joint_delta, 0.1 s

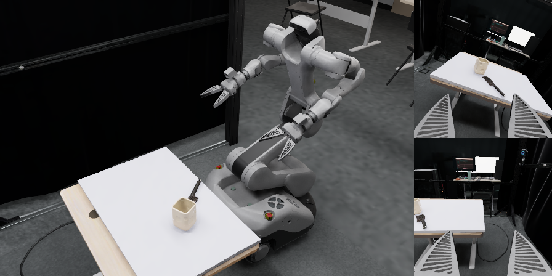R joints -143 3 9 -167 5 -24 6, 214 -261 244, 94 0 -35, 0 -100 1, 119. L joints 142 -18 -9 -166 -17 30 -12, 208 258 231, 93 0 -37, 13 -94 33, 119. Base. Camera 1239 1362 1309, -44 -70 -56, -85 53 0

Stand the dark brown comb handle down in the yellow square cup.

B510500500
